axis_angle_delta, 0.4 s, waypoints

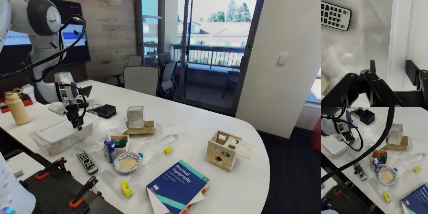R 447 337 133, -1 -1 -100, 4 100 -1, 50. Camera -12 -520 669, 78 44 -43, 49 -87 0

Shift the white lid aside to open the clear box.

position: 0.1 0.7 -0.6; rotation: 0.81 -0.53 -0.23 0.7; gripper: 5.0
